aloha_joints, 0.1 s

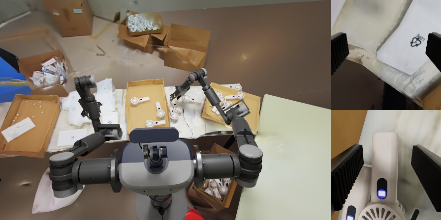R joints -36 79 52 -65 48 91 9, 610 -132 57, 14 29 -95, 38 -90 -22, 49. L joints -129 -105 89 -104 23 145 -31, 448 421 142, -6 3 -100, 65 -76 -6, 74. Camera -193 -22 1318, 49 -3 -87, -4 -100 0
[-2.246, -1.834, 1.558, -1.814, 0.407, 2.532, -0.534, 0.99, -0.632, 1.377, 0.916, -1.141, 0.836, 1.583, 0.165, 0.66]

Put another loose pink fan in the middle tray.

[-2.246, -1.834, 1.558, -1.814, 0.407, 2.532, -0.534, 0.99, -0.639, 1.388, 0.912, -1.117, 0.827, 1.562, 0.153, 0.69]
